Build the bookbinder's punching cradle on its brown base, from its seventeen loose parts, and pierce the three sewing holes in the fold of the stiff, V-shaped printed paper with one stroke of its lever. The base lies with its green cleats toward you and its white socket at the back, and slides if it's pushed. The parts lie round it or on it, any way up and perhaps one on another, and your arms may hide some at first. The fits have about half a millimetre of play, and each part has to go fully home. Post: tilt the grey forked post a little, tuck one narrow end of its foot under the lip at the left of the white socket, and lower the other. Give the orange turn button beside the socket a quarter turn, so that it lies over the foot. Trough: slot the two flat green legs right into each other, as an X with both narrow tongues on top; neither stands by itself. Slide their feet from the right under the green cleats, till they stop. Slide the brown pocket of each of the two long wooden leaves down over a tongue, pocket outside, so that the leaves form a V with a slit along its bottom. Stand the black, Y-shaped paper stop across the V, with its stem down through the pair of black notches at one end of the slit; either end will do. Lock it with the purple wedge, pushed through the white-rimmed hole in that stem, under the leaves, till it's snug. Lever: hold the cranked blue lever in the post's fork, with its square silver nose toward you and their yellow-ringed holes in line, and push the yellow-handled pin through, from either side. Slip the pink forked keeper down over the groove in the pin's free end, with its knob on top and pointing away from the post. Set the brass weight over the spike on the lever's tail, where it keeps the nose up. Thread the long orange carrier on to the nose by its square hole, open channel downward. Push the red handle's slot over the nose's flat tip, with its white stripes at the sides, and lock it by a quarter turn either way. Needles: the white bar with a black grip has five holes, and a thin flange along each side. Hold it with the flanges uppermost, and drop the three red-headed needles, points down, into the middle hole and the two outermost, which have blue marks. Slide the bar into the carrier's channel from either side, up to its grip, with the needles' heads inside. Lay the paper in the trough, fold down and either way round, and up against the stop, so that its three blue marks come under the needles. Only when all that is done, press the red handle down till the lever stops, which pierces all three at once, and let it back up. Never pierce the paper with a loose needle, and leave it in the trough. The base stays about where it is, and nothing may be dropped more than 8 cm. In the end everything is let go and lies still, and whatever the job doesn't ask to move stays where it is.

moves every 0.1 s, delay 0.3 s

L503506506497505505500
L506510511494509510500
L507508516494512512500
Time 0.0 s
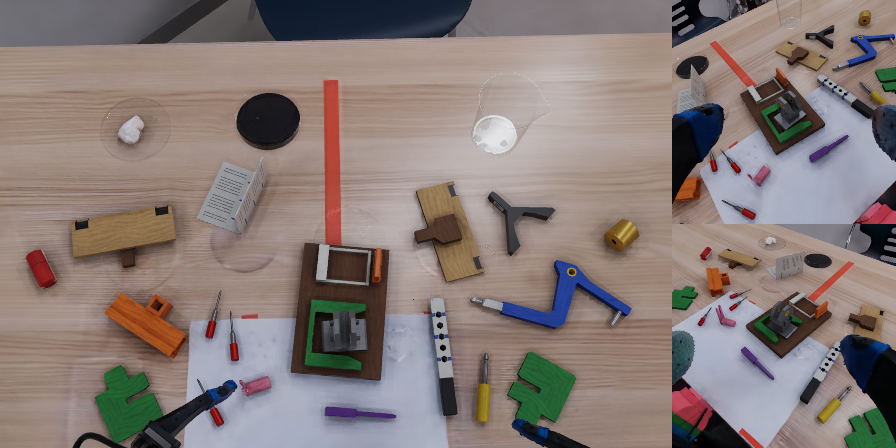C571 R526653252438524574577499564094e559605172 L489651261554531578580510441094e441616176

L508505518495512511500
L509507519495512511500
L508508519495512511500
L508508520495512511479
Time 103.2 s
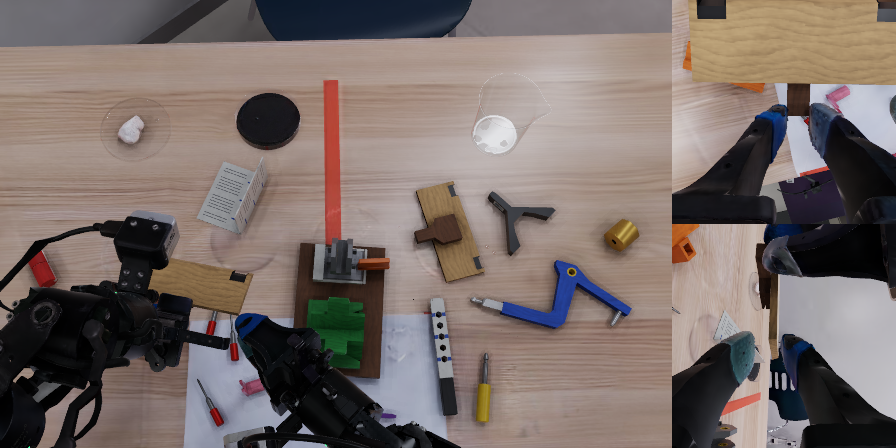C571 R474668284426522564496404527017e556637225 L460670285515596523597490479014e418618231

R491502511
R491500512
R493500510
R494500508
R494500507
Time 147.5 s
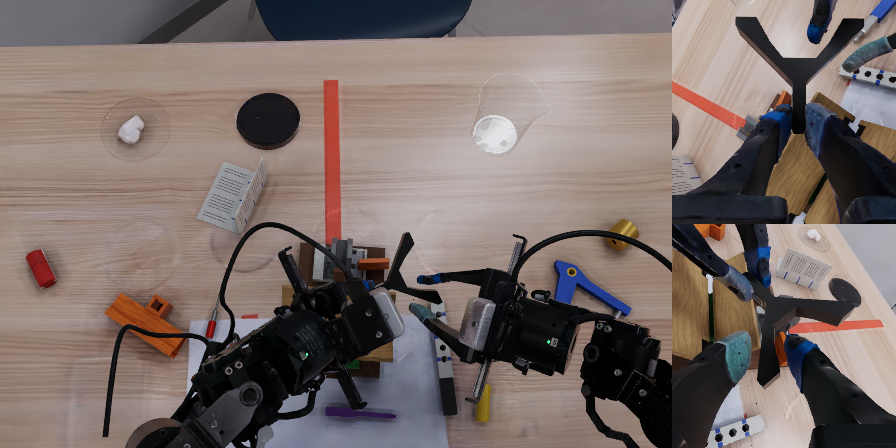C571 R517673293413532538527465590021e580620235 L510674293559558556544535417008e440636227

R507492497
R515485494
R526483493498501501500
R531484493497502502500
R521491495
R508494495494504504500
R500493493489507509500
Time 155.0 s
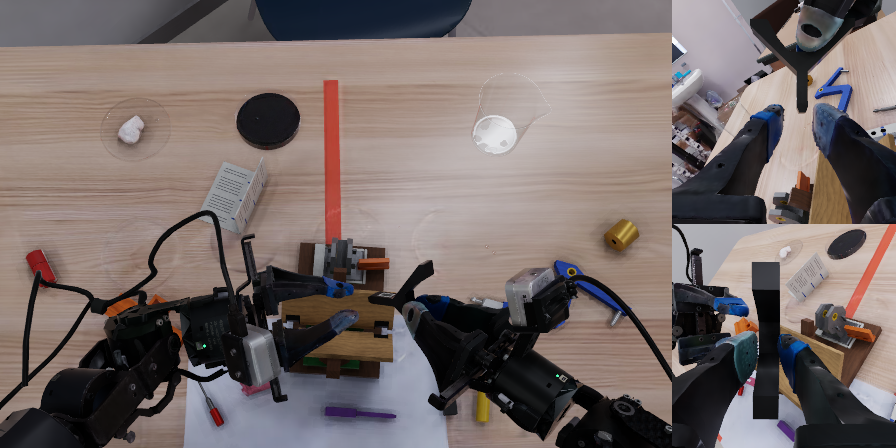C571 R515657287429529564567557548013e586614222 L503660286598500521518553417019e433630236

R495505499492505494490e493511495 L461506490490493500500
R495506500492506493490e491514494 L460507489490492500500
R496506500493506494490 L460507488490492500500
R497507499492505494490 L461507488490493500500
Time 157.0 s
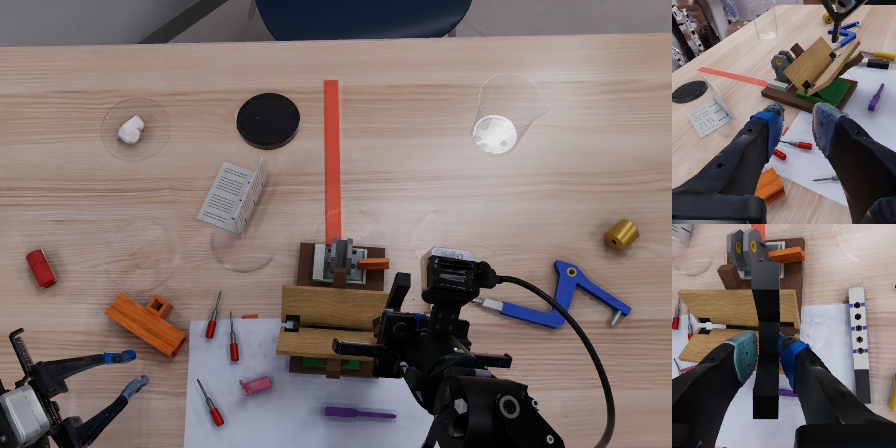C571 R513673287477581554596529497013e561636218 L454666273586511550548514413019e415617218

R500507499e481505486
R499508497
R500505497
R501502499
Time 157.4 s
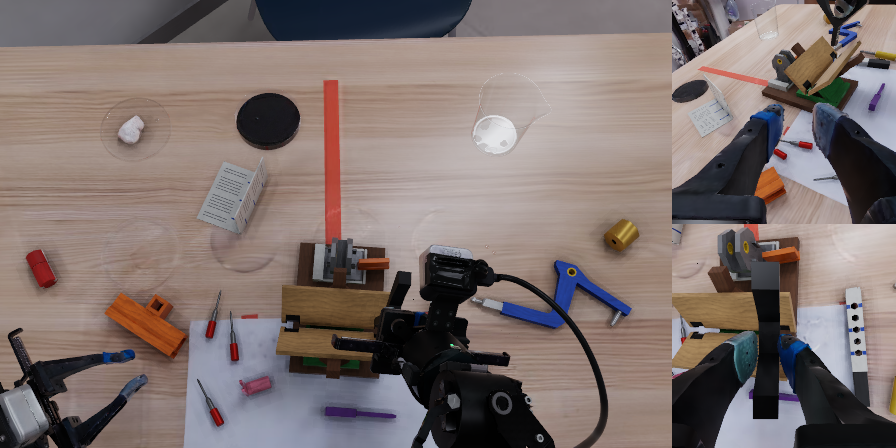C571 R513675287478582554596529495013e557637216 L454666273586511550549514414019e415616218

hold
hold
hold
hold
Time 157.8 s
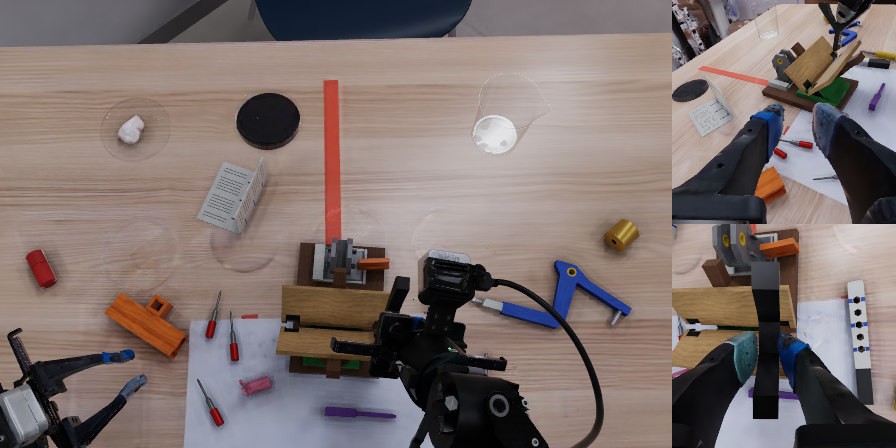C571 R513676286478582552596529494013e555638215 L454666273586511550549514414019e415616218

R500502500
R500504500
R500506500
R500507500e483503489
R500504500e483503490
R500503498
hold
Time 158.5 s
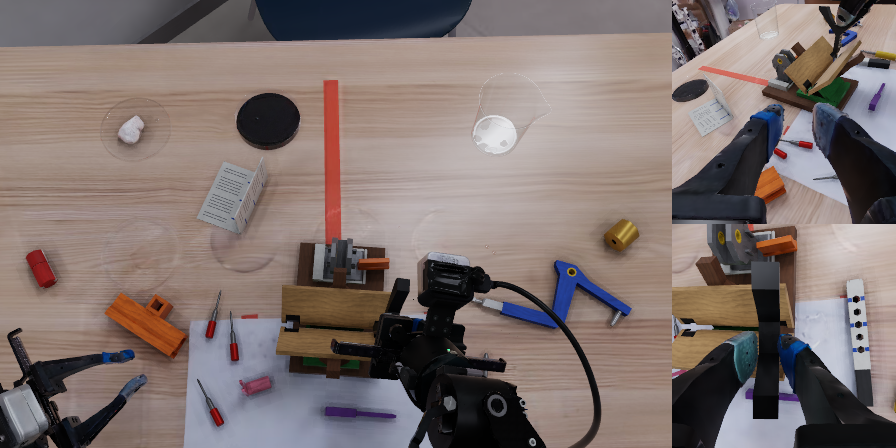C571 R513678287479582553596528495013e554638214 L454666273586511550549514414019e415616218

hold
hold
hold
hold
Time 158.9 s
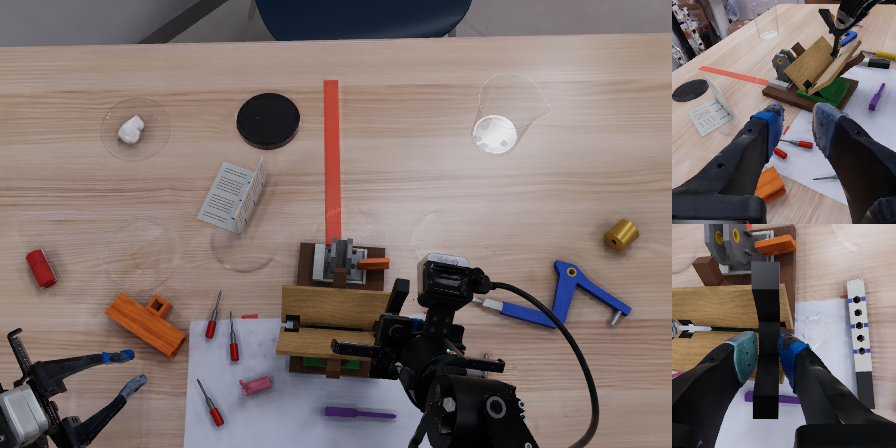C571 R513679286479582553596529494013e550639212 L454666273586511550549514414019e415616218

R500502499
R500504499
R500506499e489501494
R501504500e489501493
R502503499
R503502500
R503501500
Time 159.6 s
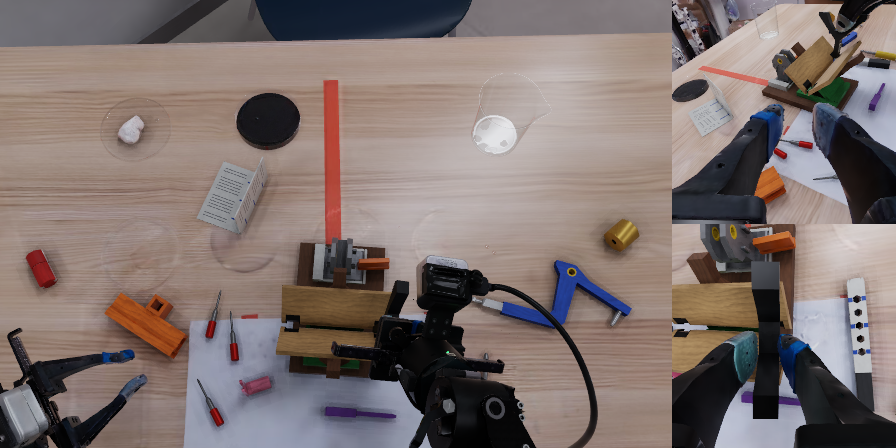C571 R513680286478582553596529495013e548639210 L454666273586511550549514414019e415616218

R500501500499501492490
R496501500499501485490
R496501501499501489490
R496502500499500491490e484502504
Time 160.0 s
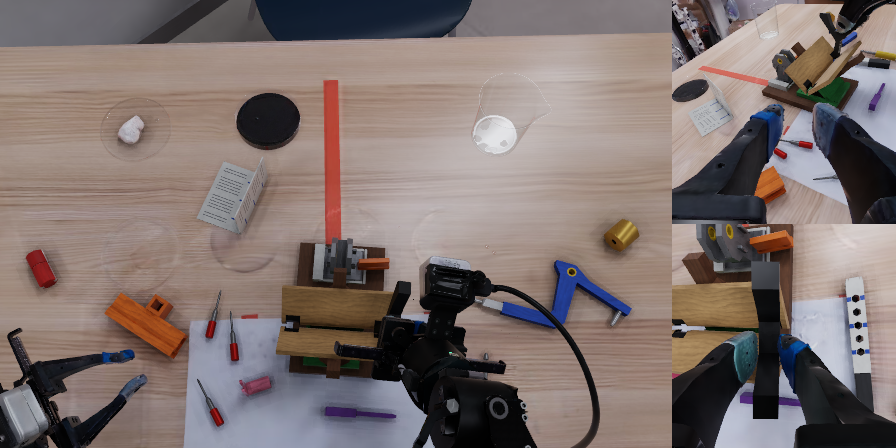C571 R514681286480582553596527494013e547639210 L454666273586511550549514414019e415616218

R496503500498500489490e480502504
R495504500499500490490
R496504501499501493490
R498503501499501496490
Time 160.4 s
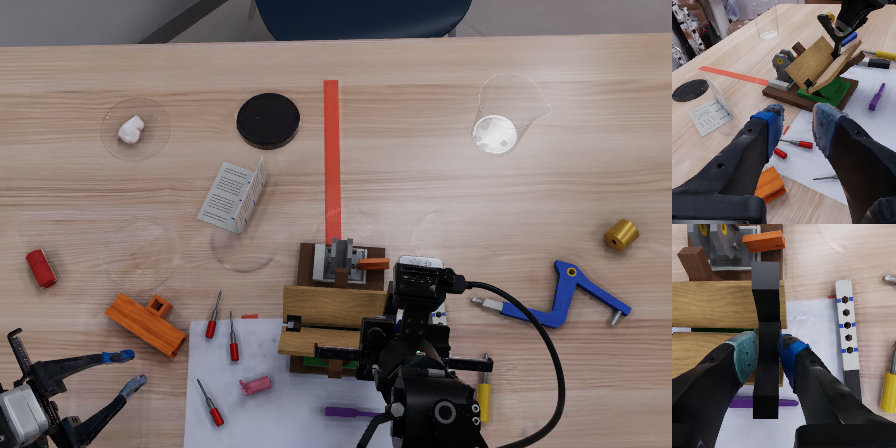C571 R512681286494585552599511494013e543640212 L454666273586511550549514414019e415616218

hold
hold
hold
hold
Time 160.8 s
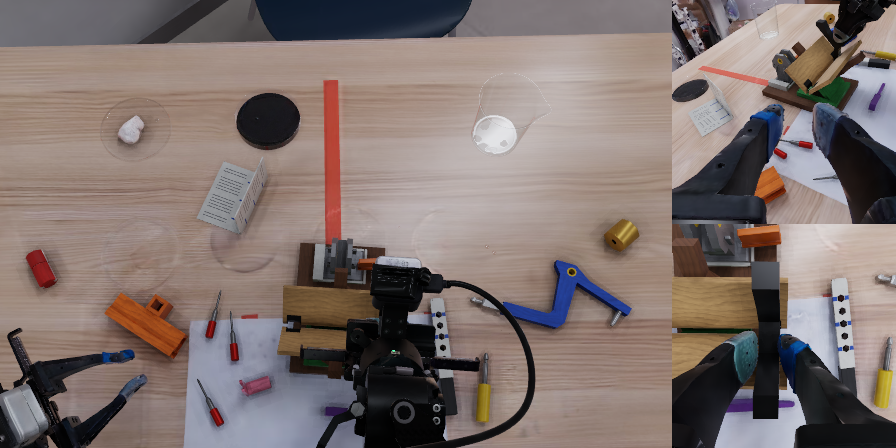C571 R511683286502586551600502494013e539640214 L454666273586511550549514414019e415616218

hold
hold
R499503501
R498506501501499500490
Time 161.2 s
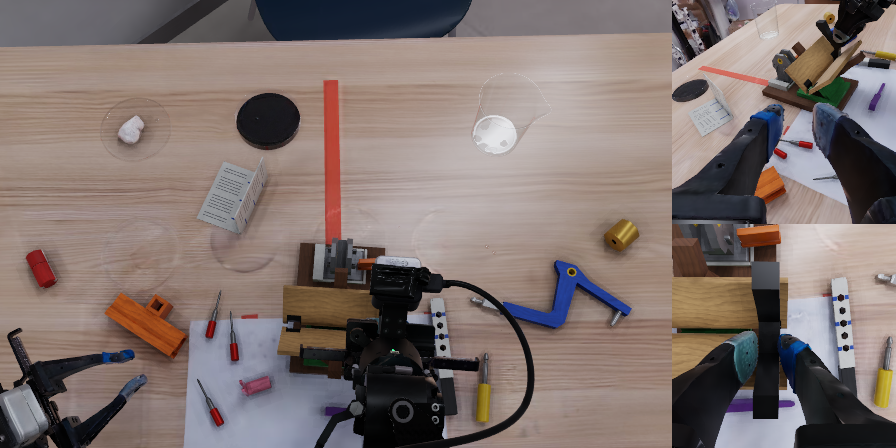C571 R511683286502586551600501493013e539640214 L454666273586511550549514414019e415616218

R498505501
R499505500
R499506500
R500505500
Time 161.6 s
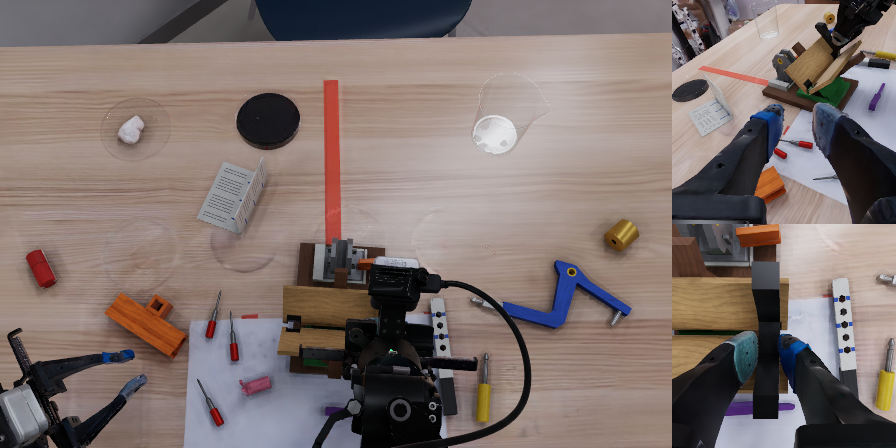C571 R511684287503586551600501494013e539640214 L454666273586511550549514414019e415616218

R499505499e494499496
R499506499e494499496
R498505498
R499503499
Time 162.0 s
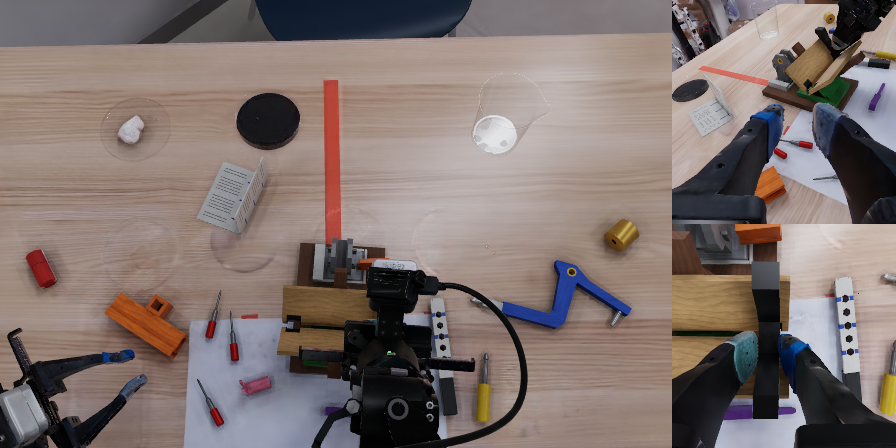C571 R511686287502586552600501494013e539640214 L454666273586511550549514414019e415616218

hold
hold
R499501499
hold
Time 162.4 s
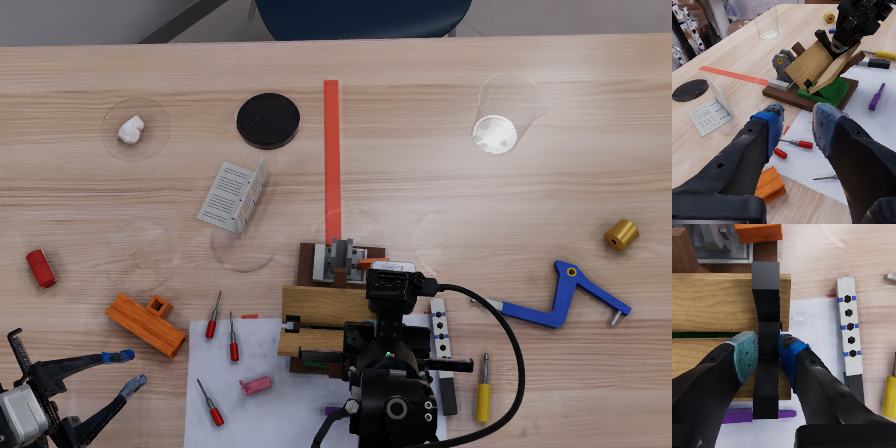C571 R511687287503585552600501494013e537640213 L454666273586511550549514414019e415616218

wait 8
R500501499499499500514
R500501499499499500509
R500501499499500500506
hold
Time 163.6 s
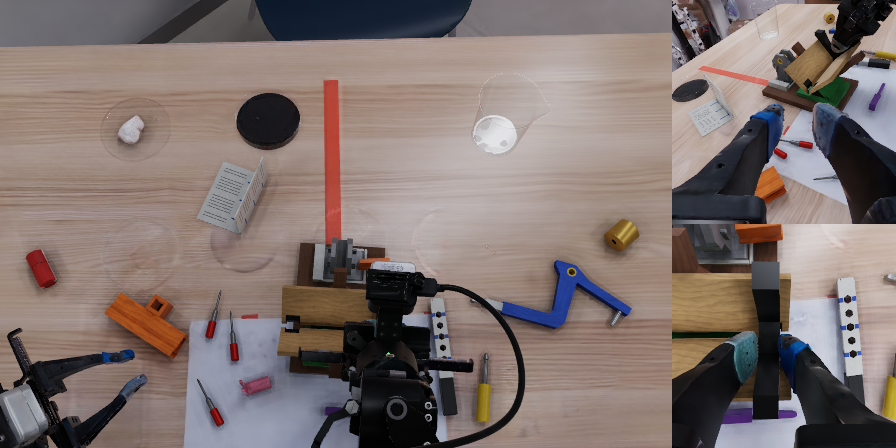C571 R511687287502585552600501494014e537640213 L454666273586511550549514414019e415616218

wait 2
R502487500
R502474500
R501467499503493501500
R501469496505485503500
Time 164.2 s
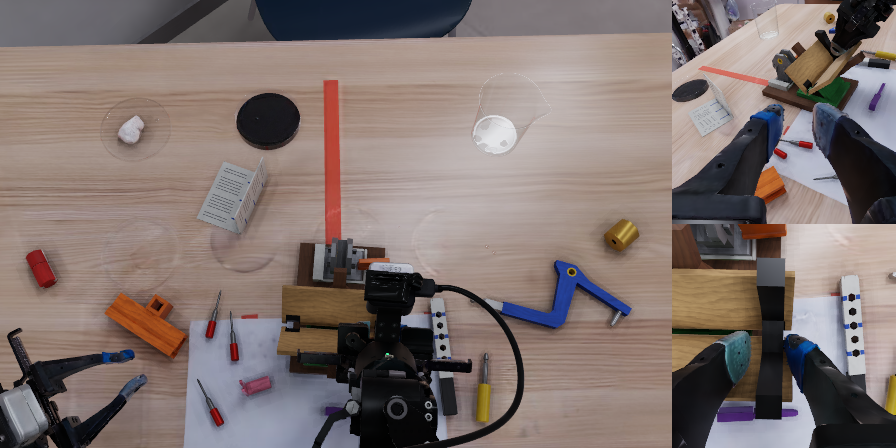C571 R510687286502586550600501495022e538640213 L454666273586511550549514414019e415616218

R503474493506482503500
R504479490505481503500
R504483491505481503500
R505485492506481503500
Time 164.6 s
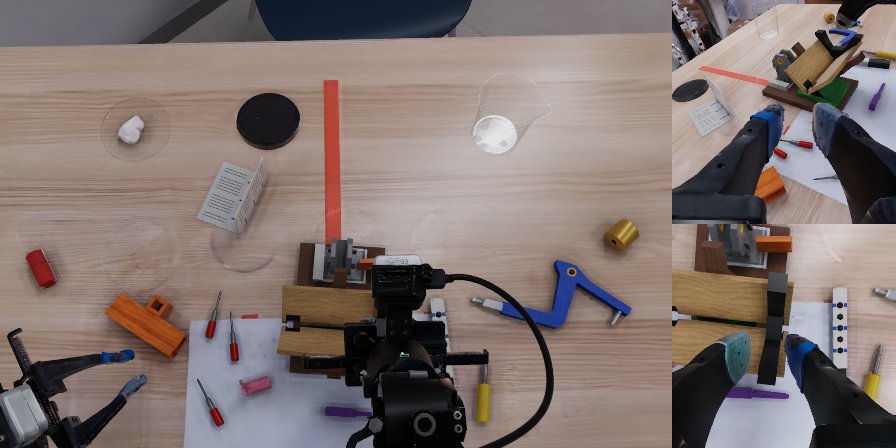C571 R511676285493584553600504507022e543640212 L454666273586511550549514414019e415616218

R504488491506481503500
R504490491505481503500
R504494491505482503500
R505496491505482503500
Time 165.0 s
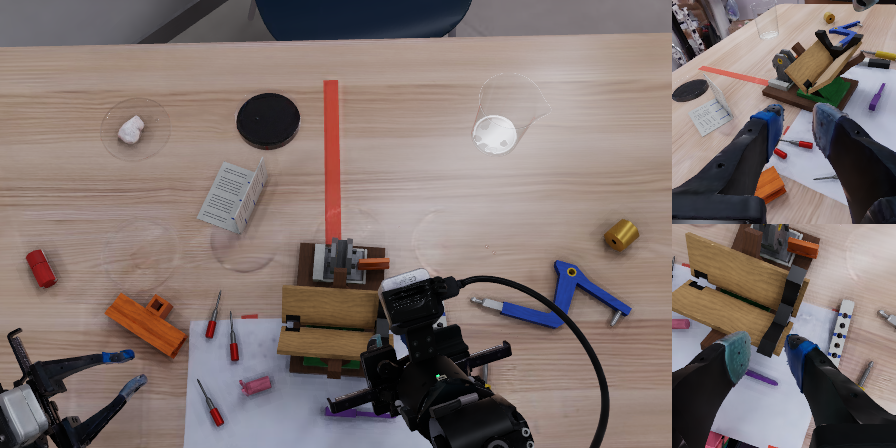C571 R512670280471580553592508538022e556636208 L454666273586511550549514414019e415616218

R505501489504481502500
R505503490505481502500
R505509489504481502500
R506513489503482502500
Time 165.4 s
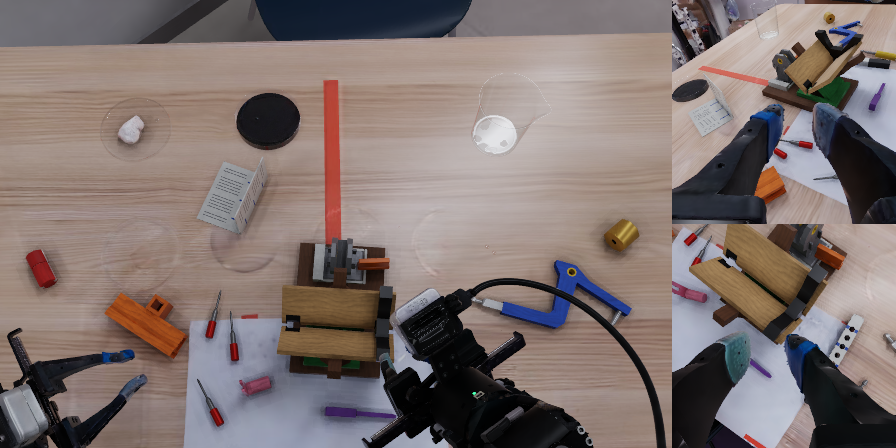C571 R512668277455575549580510559022e565632207 L454666273586511550549514414019e415616218

R506516490503482502500
R506518490504481502500
R507522490504481502500
R506524490504481502500
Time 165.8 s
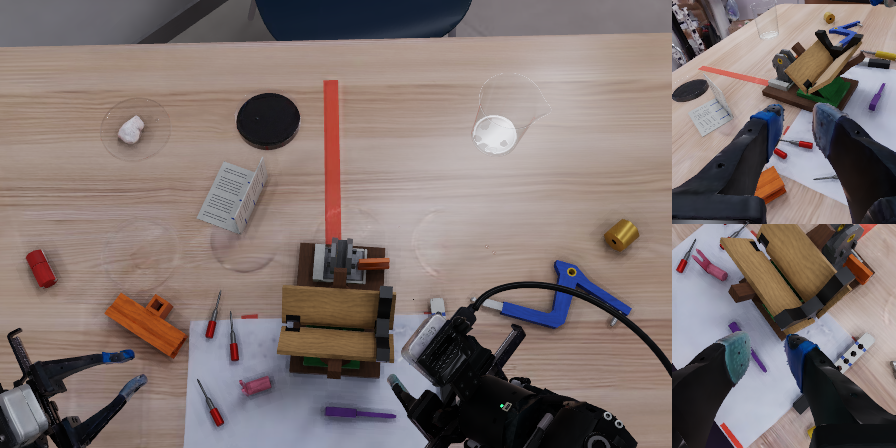C571 R513671272438569538558509581022e573627207 L454666273586511550549514414019e415616218

R505527490503482502500
R504528490503482503500e507498525
R505528492503484503500e507498528
R507525493502486501500
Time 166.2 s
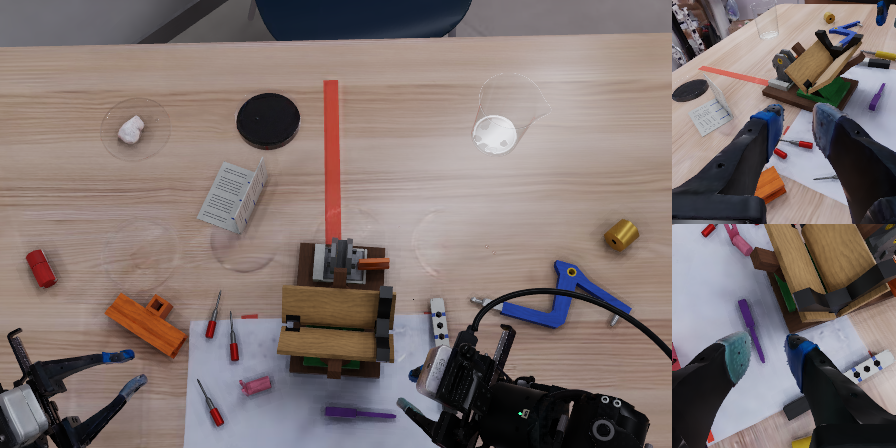C571 R515680268427564524534505594022e576625212 L454666273586511550549514414019e415616218

R505520495502489500500
R503514497501493501500
R498510498500495501500e500499516
R497509499500496501500e501498516
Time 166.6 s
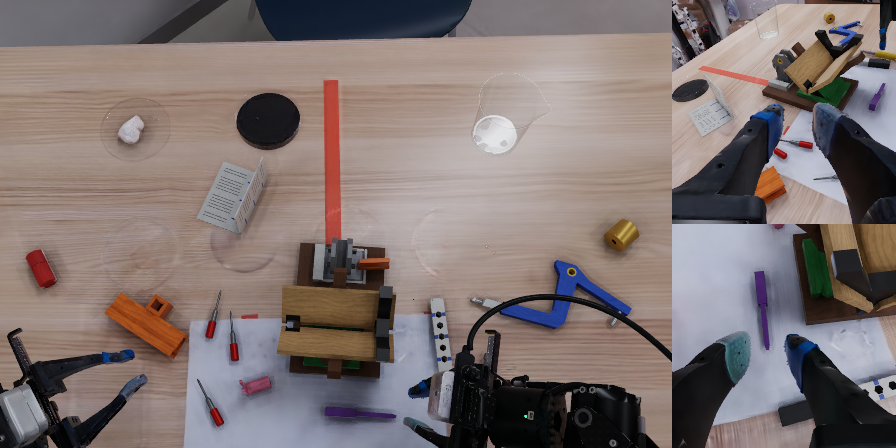C571 R517689265421561512517502599022e577625219 L454666273586511550549514414019e415616218

R497507500501497501500
R499507501501498500500
R496506500501498500500
R495506500501498501500e499499513
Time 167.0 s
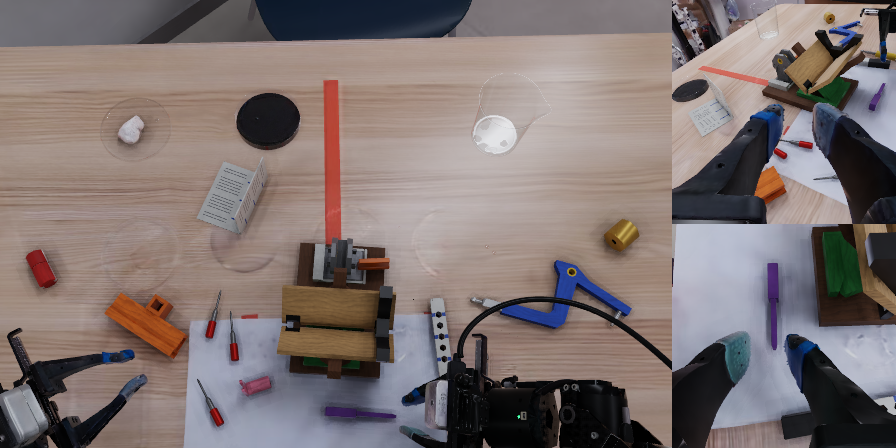C571 R516693263420559507510502600022e576626224 L454666273586511550549514414019e415616218

R496505501501498501500e500498514
R499503501
R501501502
hold
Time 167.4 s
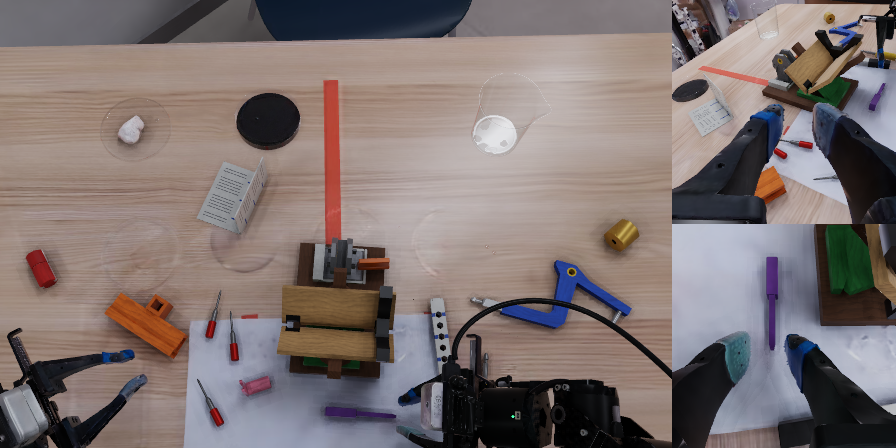C571 R514696263419559505507501600022e575626227 L454666273586511550549514414019e415616218

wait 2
R493505502
R488509502
R486510501
R492506500
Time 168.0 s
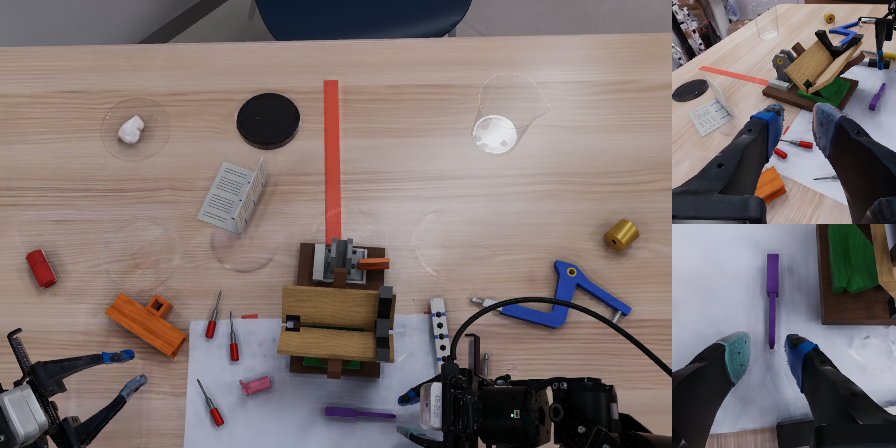C571 R514697263419559505507501600022e575626229 L454666273586511550549514414019e415616218

R494505501
R493504502e497500508
R492504501e497500509
R494504501
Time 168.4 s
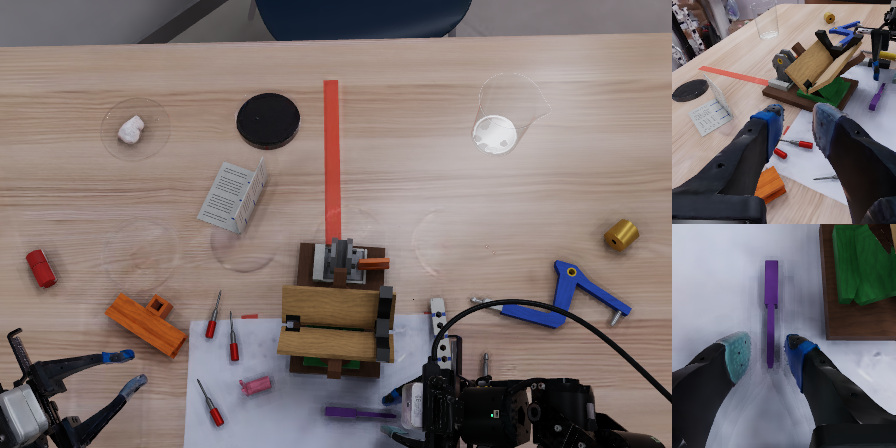C571 R510700264419559505507501600022e571629230 L454666273586511550549514414019e415616218

R496503501
R495503501
R494504501
R495503501
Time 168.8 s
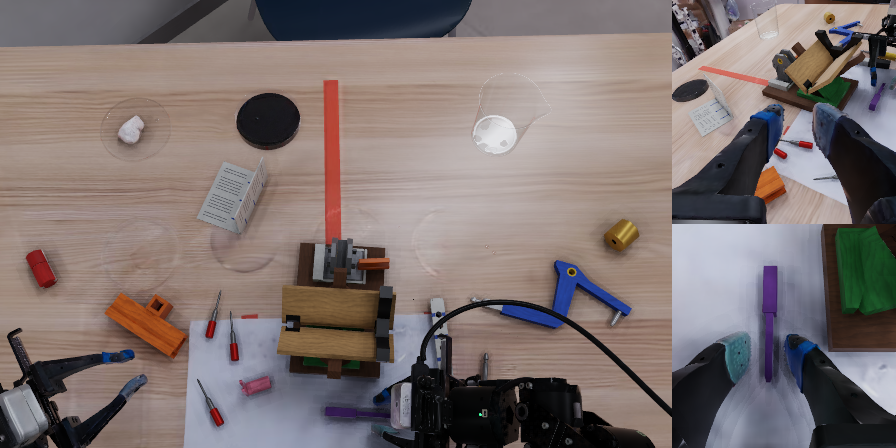C571 R507701264419559505506501600022e570629232 L454666273586511550549514414019e415616218

R498502500
hold
R499500500501500500478
R499500500501500500478
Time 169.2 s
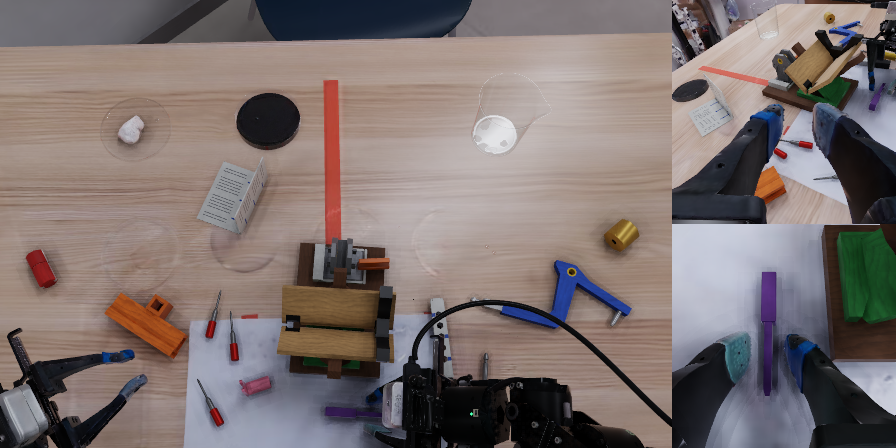C571 R506702264419559505507501600022e568630233 L454666273586511550549514414019e415616218

R499500499500500500491
hold
hold
hold
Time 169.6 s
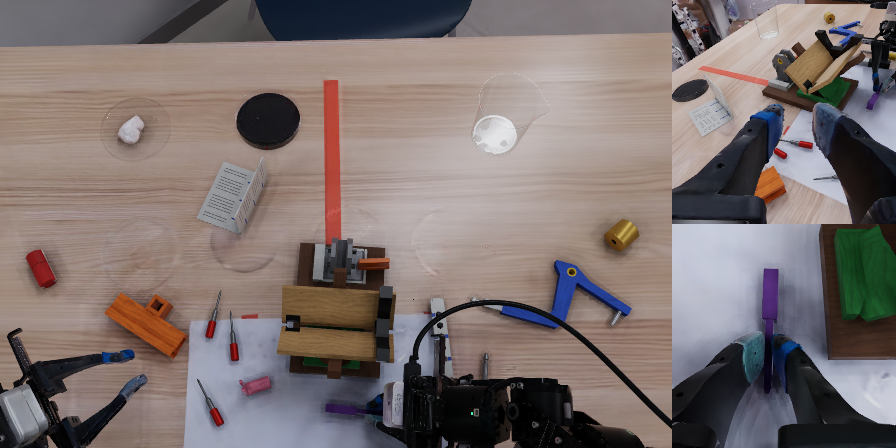C571 R506702264419559506507500600004e568630233 L454666273586511550549514414019e415616218

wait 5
R500489499 L503499499508503503500
R501477498499500500496 L507499499515506506500
R498467500494504502496 L508498499517506507500
R495465501490506502496 L508497500517506506500
R493475500493504502496 L505498500510504503500
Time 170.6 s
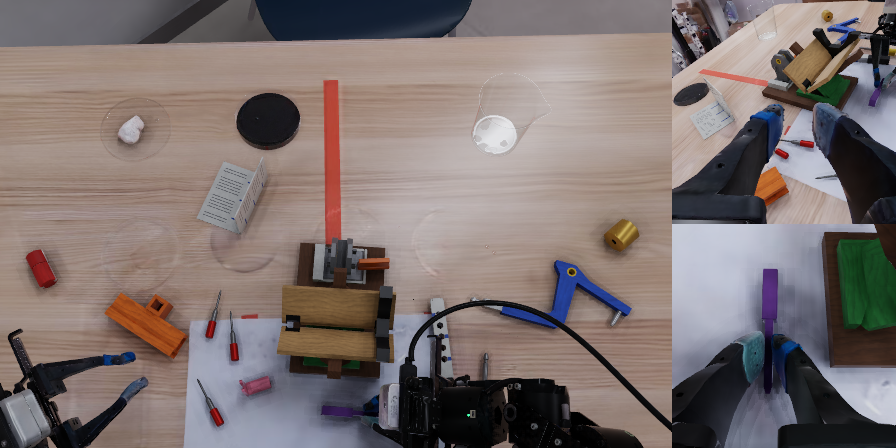C571 R505698264419558505507500600004e570629232 L455666272587512547544524413019e415617218

R492477500492505503496e509491503 L506497501511504503500
R491474499487508503496e510490505 L507498500515506505500
R489469502486508503496 L508497500518507506506
R488469504487509504496 L507497501518506506506
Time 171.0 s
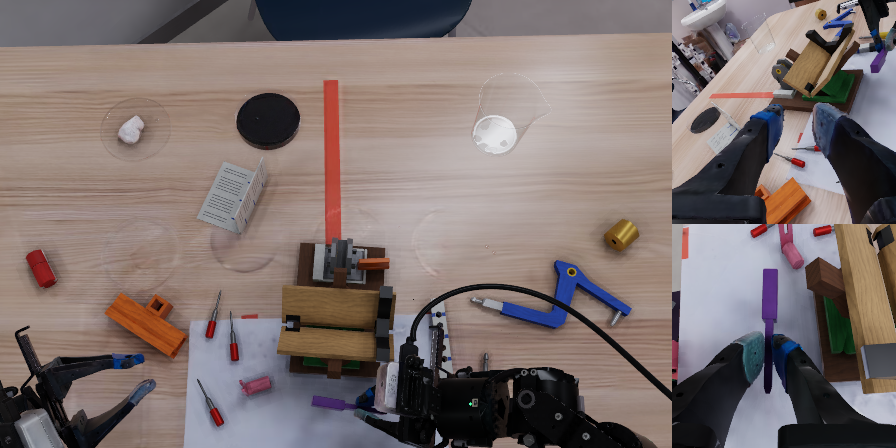C571 R502687264417556505515515598004e575626230 L457666272590510543536542417019e416618219

R488472506487510504496 L508496501518506506509
R489475505487509503496 L509496500518507506506
R488478505487509503496 L509496500518507506500
R486479505486509504496 L509496501518506506500
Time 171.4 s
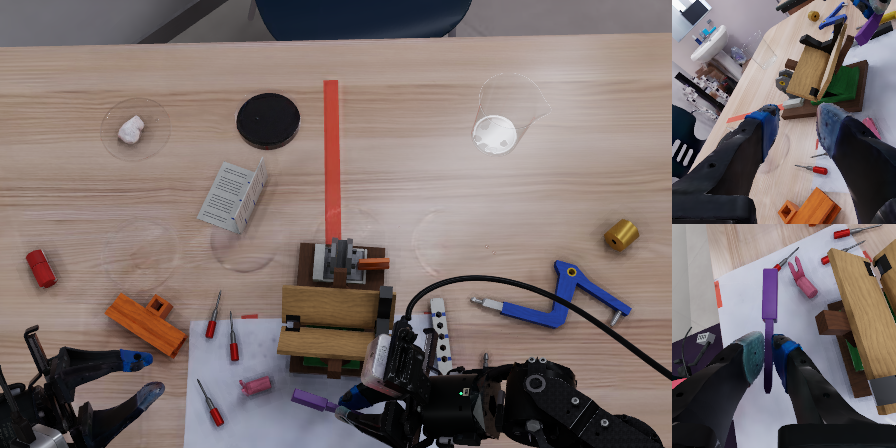C571 R496676264415553503526536589004e577624231 L459666271592510537523564427027e416618220

R486483503486509504496 L508496501517506506500
R485485503486509505496 L507496500517506506500
R486489502486510504496 L507496500518507506500
R486492502485510504496 L507497500518507507500
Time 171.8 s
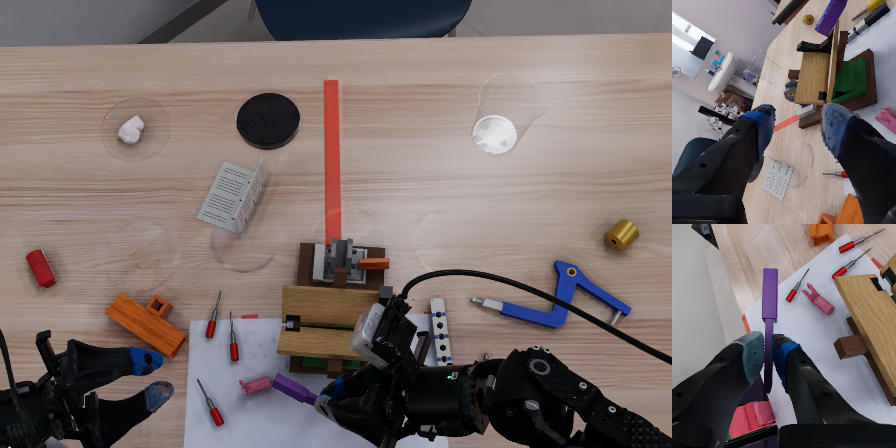C571 R492669265414551504535553577004e577624231 L461665271594511531511580440030e416618221

R486494501485509505496 L507496501518506507500
R487498502485509504496 L507496500518506506500
R489501502487508503496 L509497501513505504500
R492503502490507502496e485513487 L510499502507503502500
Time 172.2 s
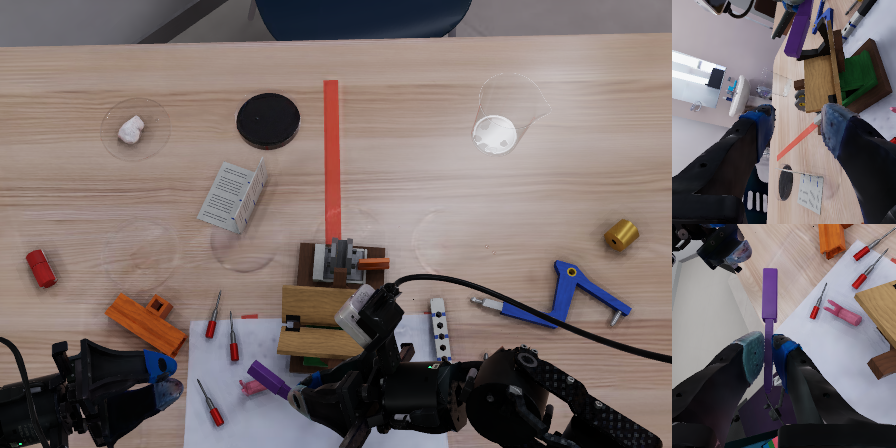C571 R486664266412546506540570559004e574626231 L464665270596514525497592461030e416618222

R495503502493505502496e485513485 L511499502505502501500
R496503502493505502496 L511499500504502501500
R498504502495504500496 L509499500503502500500
R500502501495504500496 L505499500
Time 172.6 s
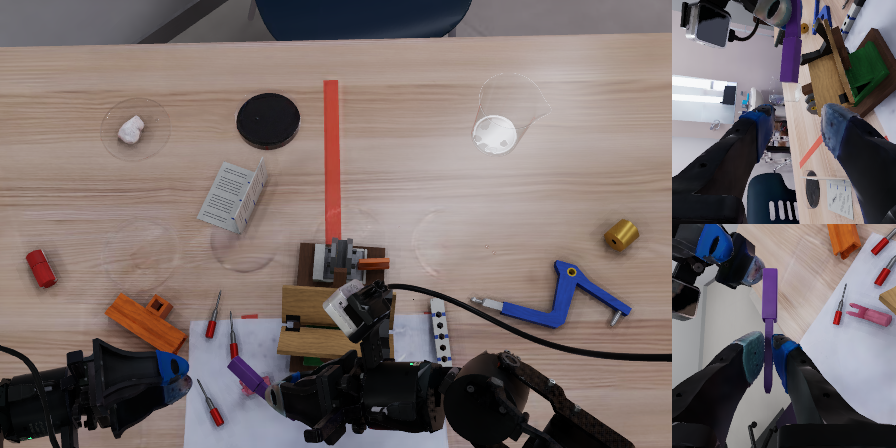C571 R481663267410542508541581542004e570630229 L467665271596516522489596476030e416618222

R503500501493504501496e491507485 L503500500
R505499500495503501496e491507483 L502500499
R506498499 L502500499
R505499498
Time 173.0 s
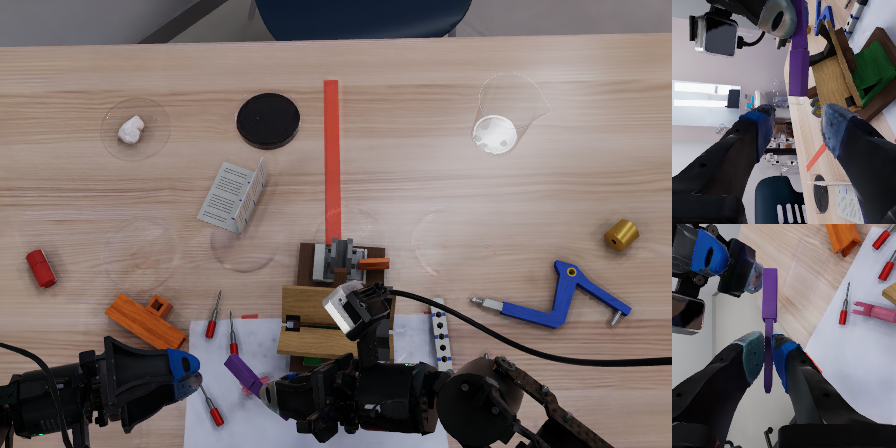C571 R481664267410543508543583535004e567632227 L469665271596516522489597479030e416618222

R503499500 Le503504496
R503501500e496502495 Le502504496
R502501500e496503495
hold
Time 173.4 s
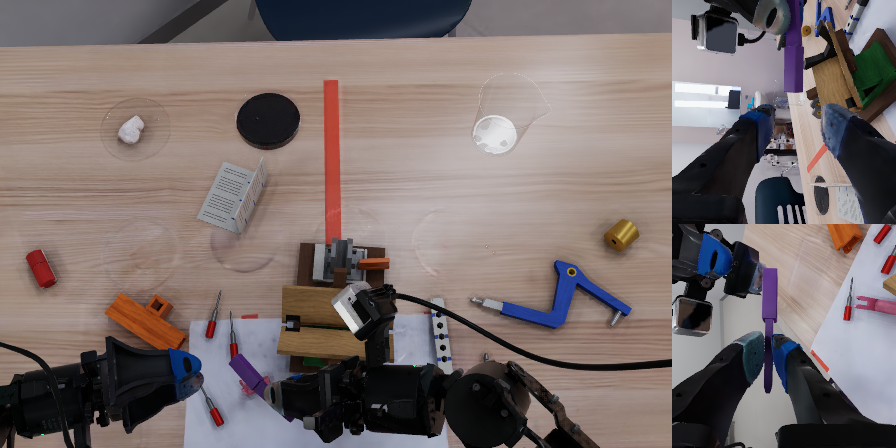C571 R482663267410542509542585531004e565634223 L469665271597516521488597479030e416618222

hold
hold
hold
hold
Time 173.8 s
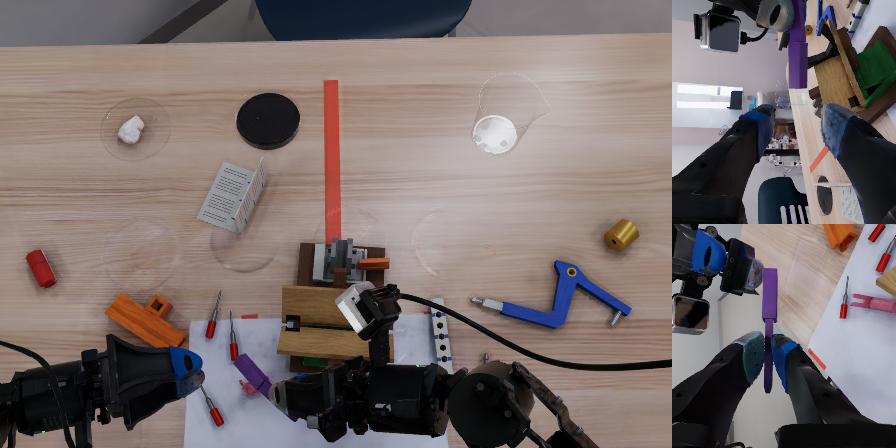C571 R483664267410543509543585531004e565634222 L469664272596516521489597480030e417619222

hold
hold
hold
L508502502
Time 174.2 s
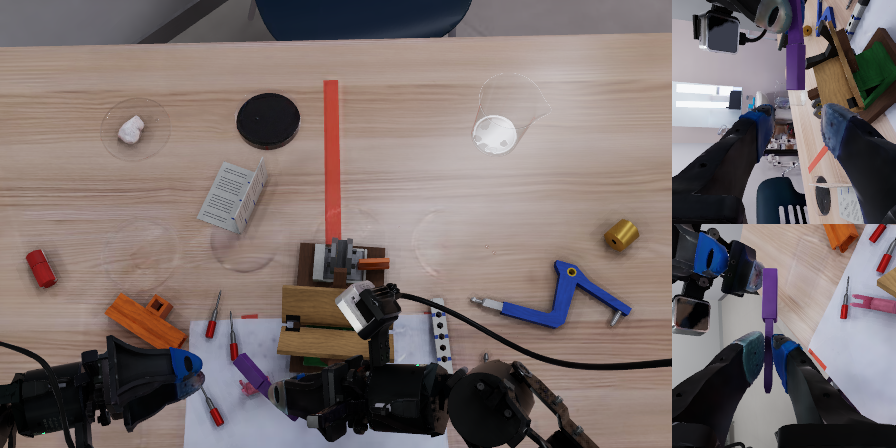C571 R483663267410542509543585531004e565634222 L469664272596516521489597479030e417619222

L514503504498500501500
L516501506
L514500504
L511500503
L510500502
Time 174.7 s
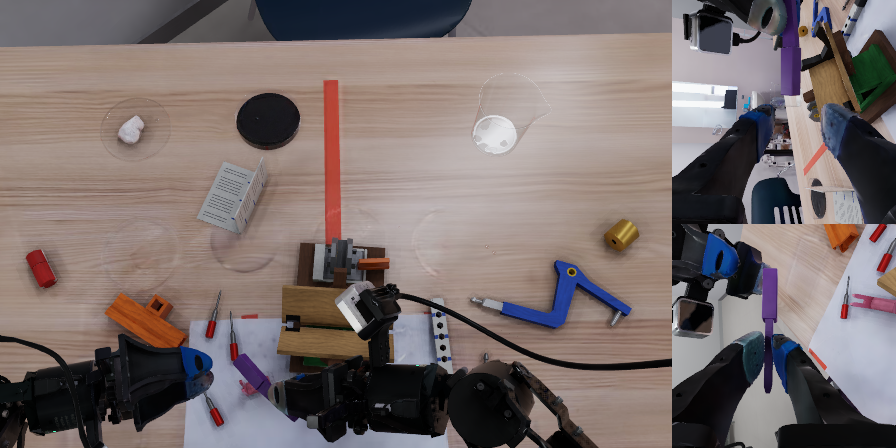C571 R483664267410542509543585531004e565634222 L472666272596517521488596477030e418620222

L509500502
L506500502
L506500501
L507501502
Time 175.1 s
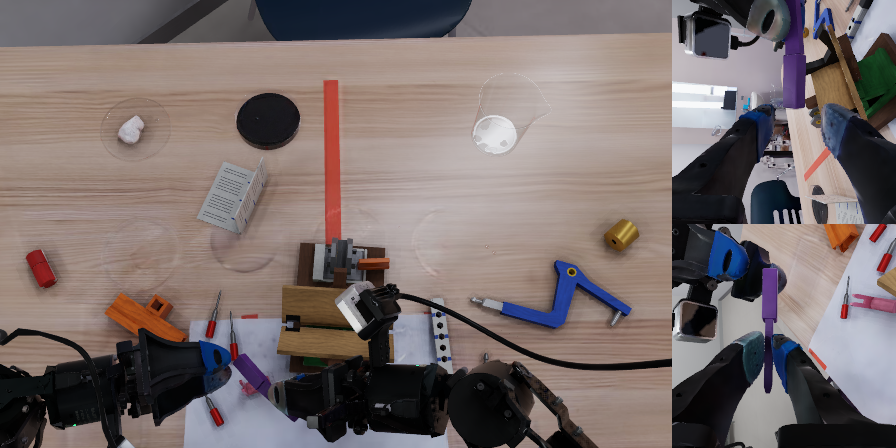C571 R483664267410542509543585531004e565634222 L476666273596517521488597477030e419621223

L507500501
L504499501
Le503504498
L501500500500501500477e503504498
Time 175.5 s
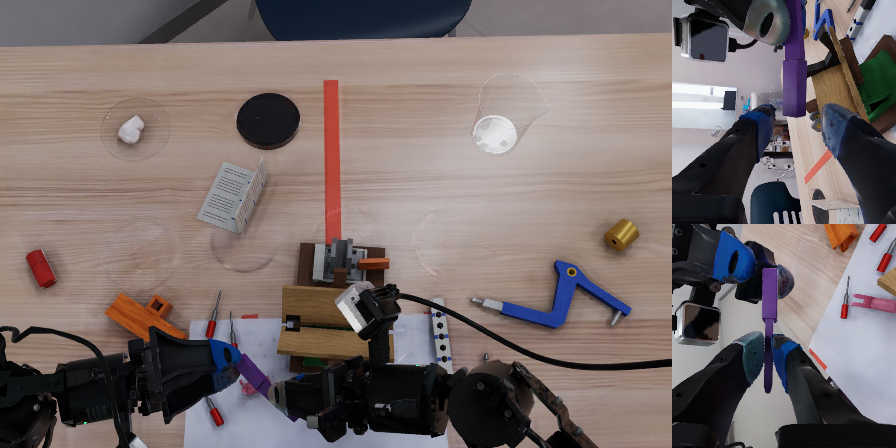C571 R483664267410542509543585531004e565634222 L478666274596517521488597477030e419622223

L501499502500500499477
L501501499500500500488
L500500500500500500494
L500500499500500500494
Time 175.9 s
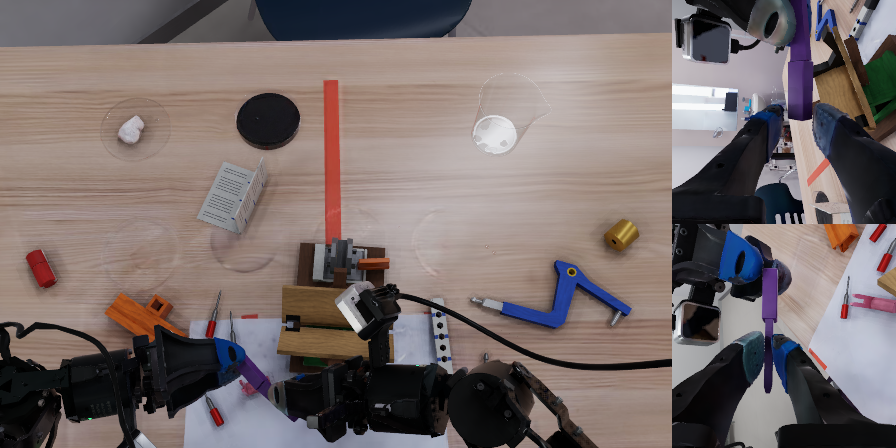C571 R483663267410542509543585531004e565634222 L479666274596517520488597478014e420623223

L500500500500500500494
hold
hold
hold
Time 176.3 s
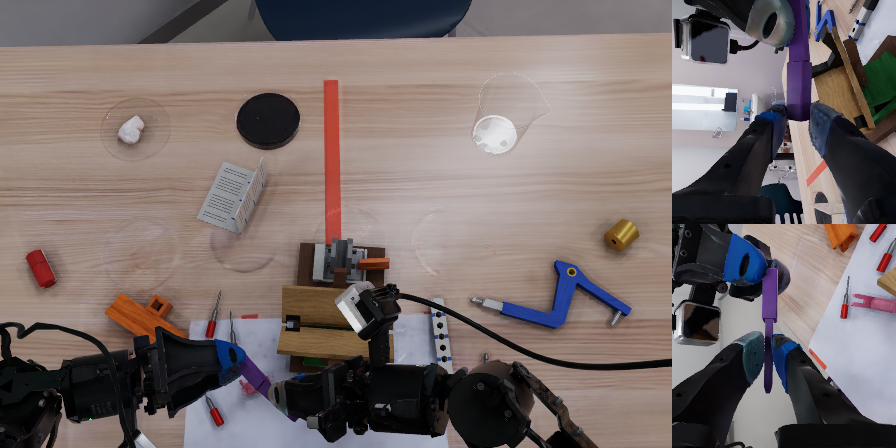C571 R483664267410543509543585531004e565634222 L479666274596517520488597478014e420623223

hold
R500500500500499500514
R500501500500499500513
R501501500501500500510
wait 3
R511495499
